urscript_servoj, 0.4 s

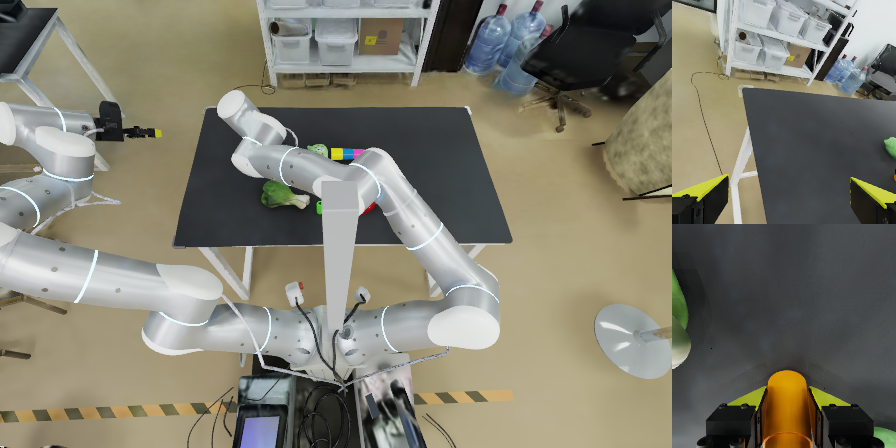R joints 53 -95 -24 55 -21 3 -36, 615 120 29, 1 -45 -89, 100 3 0, 29. L joints 45 1 -16 111 -16 53 65, 618 595 216, 57 -49 -66, -32 -87 37, 85. Camera -182 -13 1023, 49 -2 -87, -1 -100 1
servoj([0.9191, -1.6647, -0.4202, 0.9527, -0.3638, 0.0463, -0.6198]) # right
rq_move(167) # right
servoj([0.7920, 0.0093, -0.2713, 1.9383, -0.2822, 0.9166, 1.1410]) # left
rq_move(0) # left

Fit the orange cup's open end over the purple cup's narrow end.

servoj([0.9331, -1.4728, -0.4108, 1.1152, -0.3429, 0.1308, -0.6743]) # right
rq_move(255) # right
